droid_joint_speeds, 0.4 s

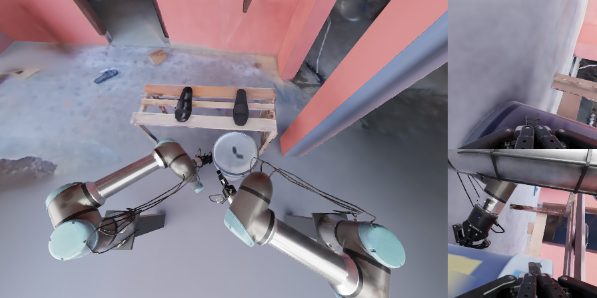R joints 152 -8 105 -262 -122 89, 304 41 306, 86 47 -21, 11 23 97, 0. L joints 42 18 76 -248 -100 79, 507 70 53, 47 -78 -42, 44 -21 87, 0. Camera 104 4 1178, 38 1 -92, 1 -100 -1

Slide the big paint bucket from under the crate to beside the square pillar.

[-0.02, 0.00, 0.03, -0.04, 0.06, -0.01, 1.00, -0.03, 0.01, -0.01, -0.02, 0.05, -0.04, 1.00]
